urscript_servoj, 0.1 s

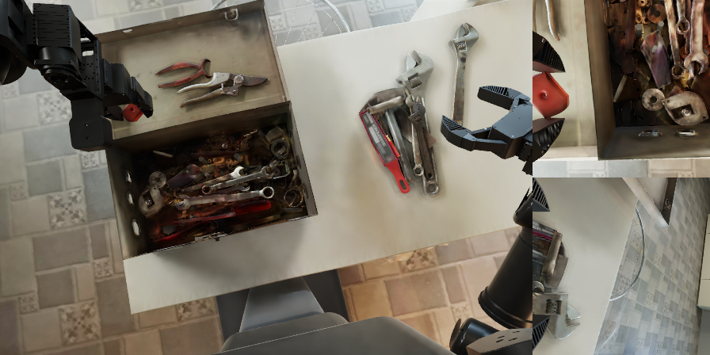R joints 15 -15 -42 -132 11 53 75, 373 -429 194, 75 34 -57, 40 -92 -2, 94. L joints -86 32 -88 -55 -20 -71 -75, 503 209 168, -1 2 -100, 7 100 2, 49. Camera 227 -16 772, 14 -3 -99, -21 -98 0
servoj([0.2685, -0.2698, -0.7344, -2.3088, 0.1855, 0.9250, 1.3060]) # right
rq_move(0) # right
servoj([-1.5042, 0.5518, -1.5309, -0.9564, -0.3433, -1.2306, -1.3169]) # left
rq_move(122) # left

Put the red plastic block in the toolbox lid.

servoj([-1.4455, 0.4621, -1.4757, -0.7666, -0.5879, -1.2317, -1.0960]) # left
rq_move(241) # left
